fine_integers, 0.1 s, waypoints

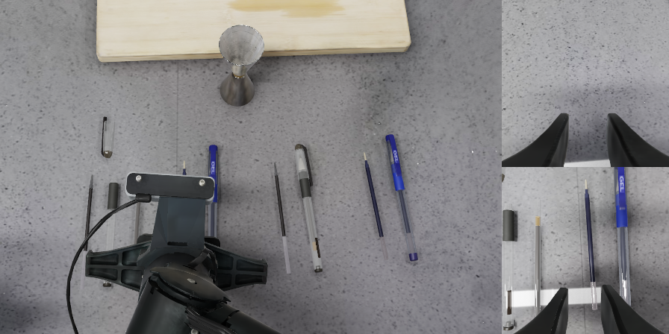R 279 39 54, 41 4 -91, -4 -100 -6, 23. L 243 264 89, 61 -5 -79, -8 -100 0, 25. Camera 154 5 718, 30 -6 -95, -2 -100 6
27862,3861,5448,-30238,843,-6440,2317,24309,26373,8933,29412,-1217,10129,2517

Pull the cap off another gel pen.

30603,414,4848,-30455,177,-7756,2629,24245,26380,9028,29476,-1048,10020,2654
